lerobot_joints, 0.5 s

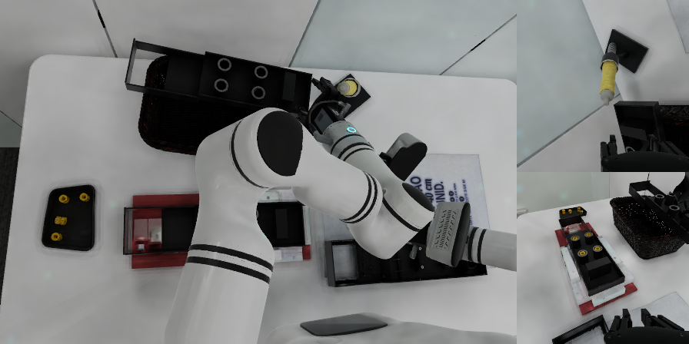R joints -5 79 -129 -115 -110 -37 134, 215 -100 109, 27 65 -71, 92 -39 0, 16. L joints -97 -107 -17 -86 -40 88 173, 434 11 201, 74 10 -66, -64 40 -66, 45. Camera 148 208 858, 22 -14 -97, -4 -99 14
{"right_j1.pos": -4.5, "right_j2.pos": 79.4, "right_j3.pos": -129.4, "right_j4.pos": -114.9, "right_j5.pos": -110.2, "right_j6.pos": -37.5, "right_j7.pos": 133.9, "right_grip.pos": 25, "left_j1.pos": -96.7, "left_j2.pos": -107.1, "left_j3.pos": -17.0, "left_j4.pos": -86.1, "left_j5.pos": -39.9, "left_j6.pos": 87.7, "left_j7.pos": 172.9, "left_grip.pos": 73}

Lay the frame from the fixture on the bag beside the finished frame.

{"right_j1.pos": -4.5, "right_j2.pos": 79.4, "right_j3.pos": -129.4, "right_j4.pos": -114.9, "right_j5.pos": -110.2, "right_j6.pos": -37.5, "right_j7.pos": 133.9, "right_grip.pos": 26, "left_j1.pos": -90.4, "left_j2.pos": -102.3, "left_j3.pos": -24.4, "left_j4.pos": -86.8, "left_j5.pos": -45.7, "left_j6.pos": 90.8, "left_j7.pos": 163.6, "left_grip.pos": 74}
